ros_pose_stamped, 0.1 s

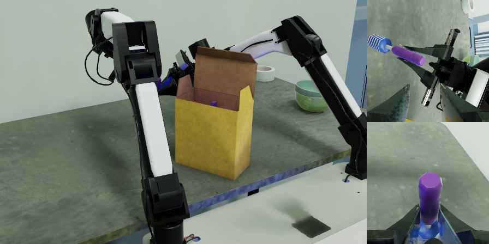R 524 31 149, 44 79 -43, 89 -32 31, 17. L 482 102 249, 28 -76 -58, -7 -62 78, 31. Camera -640 667 592, 78 -49 -38, -53 -85 0
right_pose: {position: {x: 0.5237, y: 0.0308, z: 0.1487}, orientation: {x: -0.642, y: -0.552, z: -0.499, w: 0.185}}
right_gripper: {position: 0.0170}
left_pose: {position: {x: 0.4817, y: 0.1016, z: 0.2486}, orientation: {x: 0.890, y: 0.031, z: 0.141, w: 0.433}}
left_gripper: {position: 0.0314}

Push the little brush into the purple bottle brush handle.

right_pose: {position: {x: 0.5215, y: 0.0328, z: 0.1543}, orientation: {x: -0.638, y: -0.551, z: -0.503, w: 0.192}}
right_gripper: {position: 0.0000}
left_pose: {position: {x: 0.4843, y: 0.0957, z: 0.2453}, orientation: {x: 0.884, y: -0.131, z: 0.234, w: 0.382}}
left_gripper: {position: 0.0315}
